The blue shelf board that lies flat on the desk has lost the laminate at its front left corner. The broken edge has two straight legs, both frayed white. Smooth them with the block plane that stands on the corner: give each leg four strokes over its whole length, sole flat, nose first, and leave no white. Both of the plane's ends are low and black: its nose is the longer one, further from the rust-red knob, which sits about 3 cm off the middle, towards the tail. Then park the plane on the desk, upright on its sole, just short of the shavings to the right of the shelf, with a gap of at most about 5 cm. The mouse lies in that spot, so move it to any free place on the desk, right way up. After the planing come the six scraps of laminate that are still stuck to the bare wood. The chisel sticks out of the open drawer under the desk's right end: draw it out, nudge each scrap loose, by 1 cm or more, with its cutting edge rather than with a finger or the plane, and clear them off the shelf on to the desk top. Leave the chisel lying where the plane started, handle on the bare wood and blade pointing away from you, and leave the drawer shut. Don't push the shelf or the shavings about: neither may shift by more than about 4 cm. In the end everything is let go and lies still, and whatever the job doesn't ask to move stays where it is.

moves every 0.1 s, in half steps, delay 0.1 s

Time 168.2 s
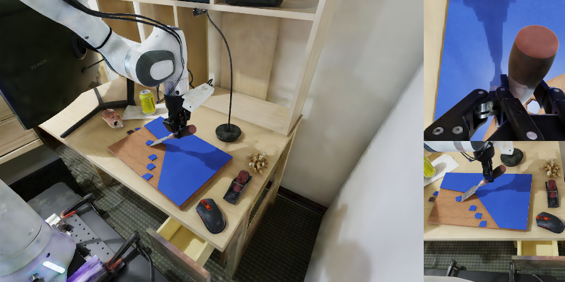C541 R468620400499600500453499412034e407486326

R427506529
R429502527
R430500526
R432500524
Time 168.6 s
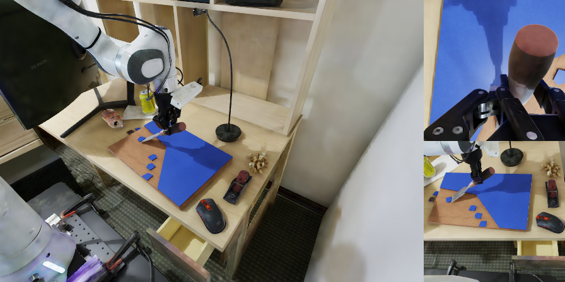C541 R458621406498600500453499412034e405486327

R432498524
R433498523
R433498523
R433496523
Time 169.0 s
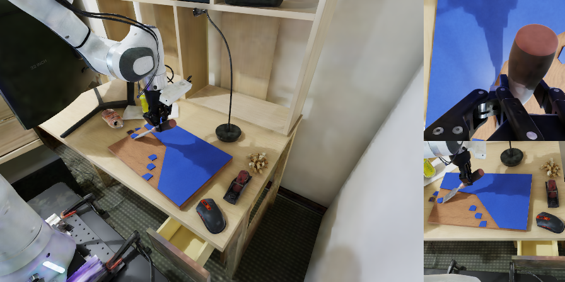C541 R448621412498600500453499412034e403486329

R433498523
R436498523
R436500523
R437500525
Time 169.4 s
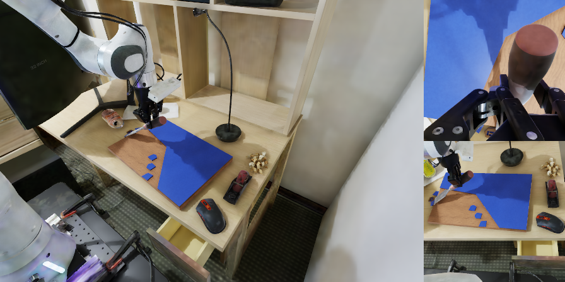C541 R437621417498600500453499412034e401486329

R459476515
R480450505
R517446475501506496490
R543450444499508496490
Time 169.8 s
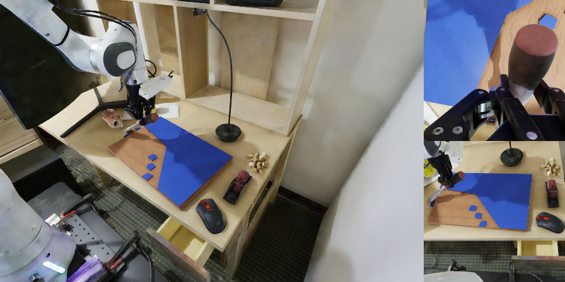C541 R432618421498600502453501412034e399486328

R549464430497510497490
R555478413496508499490
R555484405496506499490
R548488412
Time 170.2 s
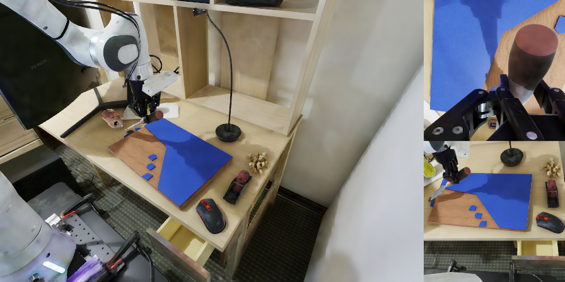C541 R441614413499600502448501415034e399484323

R548488409499504499490
R549488407
R545490414499502499490
R547490413499504499490
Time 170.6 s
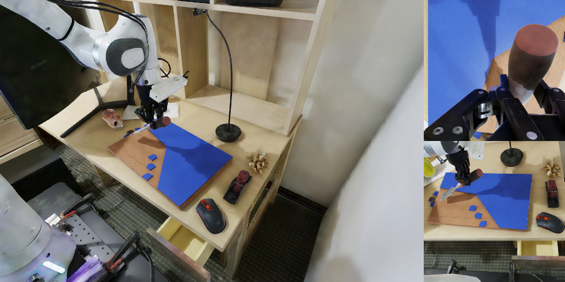C541 R449614403499600501446501416034e398483318

R549492413
R545492420497504497490
R549492416
R551492412497504497490
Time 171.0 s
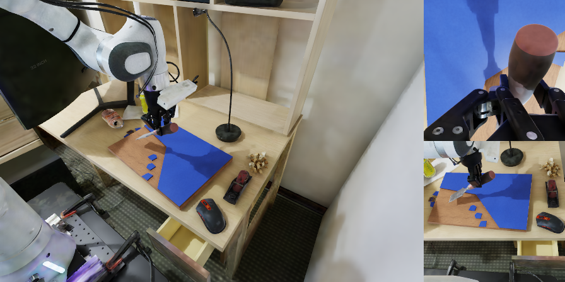C541 R456613394498600502443500418034e398482314

R546492419
R549496413497502497490
R549498413497502497490
R545500417
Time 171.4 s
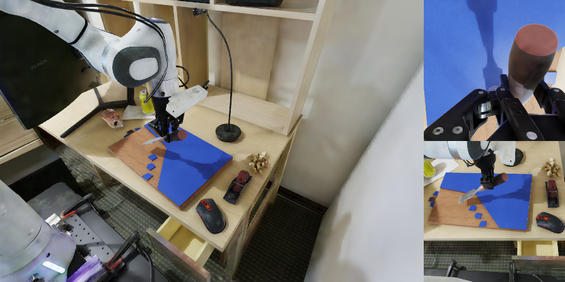C541 R465613383498600502440500420034e398482311

R541500424497502497490
R536500434
R529498444
R525498451
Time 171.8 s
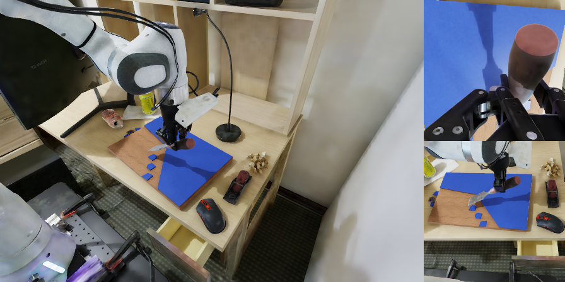C541 R471614376498600502439500421034e399482310

R519498456497500497490
R515498461
R512498466
R506504472
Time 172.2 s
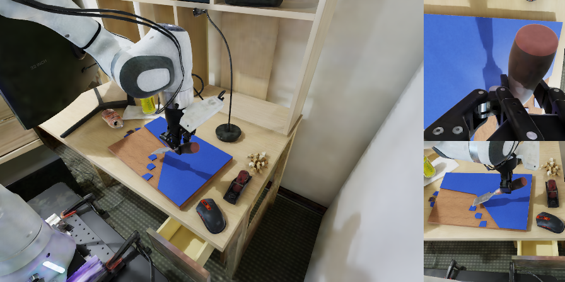C541 R474614372498600502438500422034e400482309

R503510477
R500516480
R502520482
R503516483
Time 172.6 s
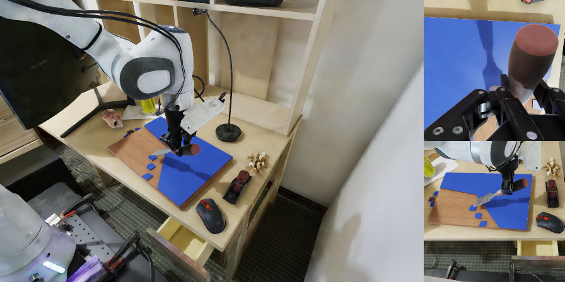C541 R474614371497600501438500422034e400482309

R504514485
R506510486
R507508487
R507508487
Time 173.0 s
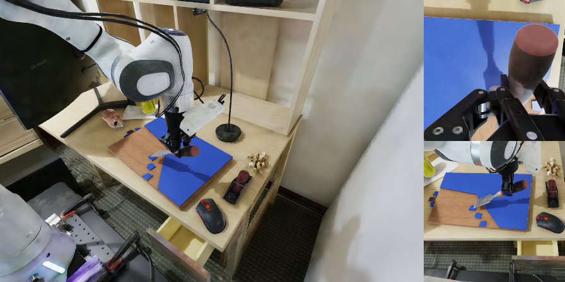C541 R474615370497600501438499422034e400482309

R507508487
R506508489
R503506492
R501502496
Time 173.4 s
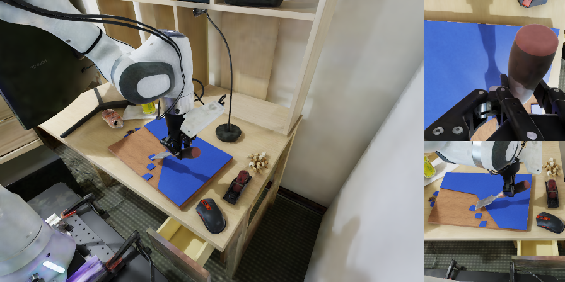C541 R475616369499600501438500421034e400482309

hold
hold
hold
hold
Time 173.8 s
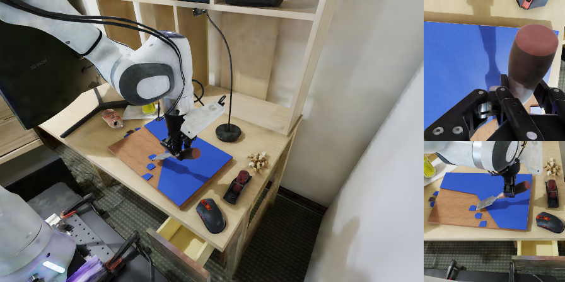C541 R475617369499600500439500421034e400482310

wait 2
R508510500500498500490
R516522499500496500490
R516528499
R513532499
R507532502
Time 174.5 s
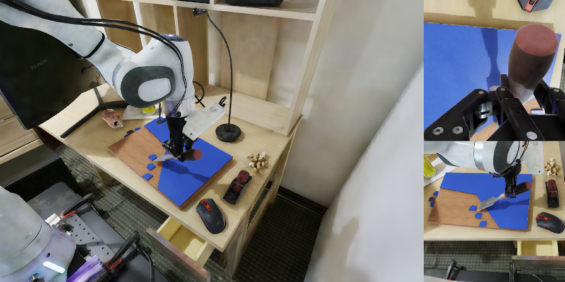C541 R476618368500600500440500420034e401482311

R506530503
R504524504
R501520504
R497516506
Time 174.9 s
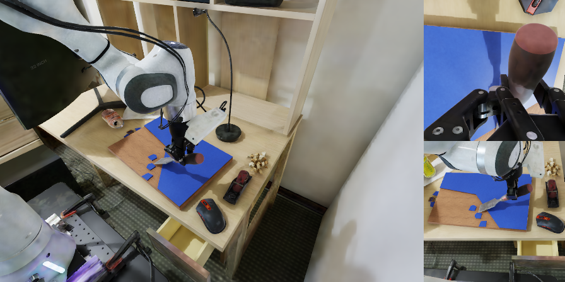C541 R477622368500600500441500420034e403483313

R493512510
R487510513
R481508518
R471508525
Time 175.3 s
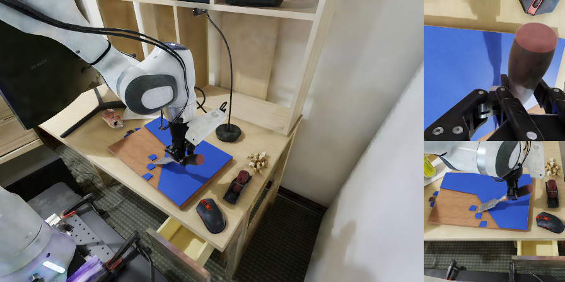C541 R477622368500600500441500419034e404483314

R464506529
R449506539
R434506547
R423506553503506503490
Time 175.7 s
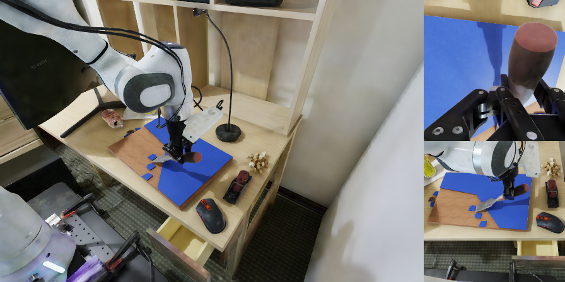C541 R474623371501600500442500418034e403483314

R416504557503506503490
R416500554503506503490
R419496551503508503490
R420494550504508501490
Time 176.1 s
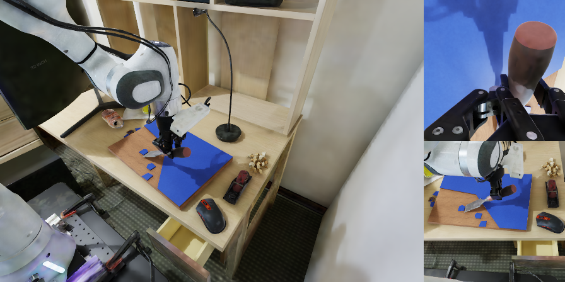C541 R463624380500600499443499418034e402483316

R421492548504508501490
R421492548504508501490
R421492548501508501490
R423492550501508501490
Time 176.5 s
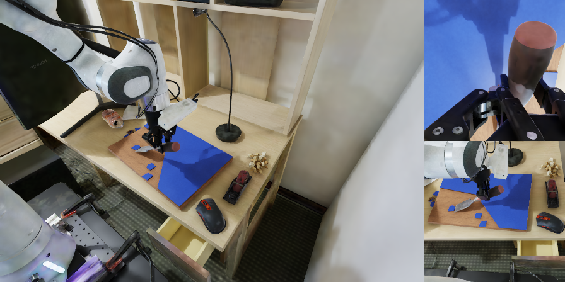C541 R454624387500600499443500418034e400483317

R423492550501508501490
R423492550503508503490
R424492548503508503490
R426492550503508503490
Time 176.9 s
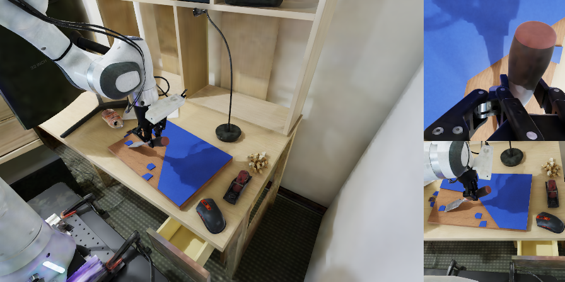C541 R444624394500600499443500418034e398483318

R427492551501508501490
R427494554501508501490
R427494557501508501490
R427498557501508501490
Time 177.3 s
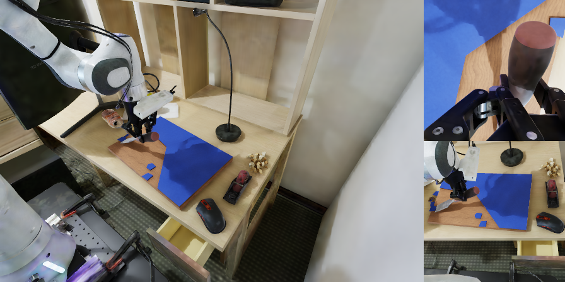C541 R435624399501600500443500418034e396483319

R428502558500508503490
R450478543500508503490
R471452528500508503490
R507450493499508504490
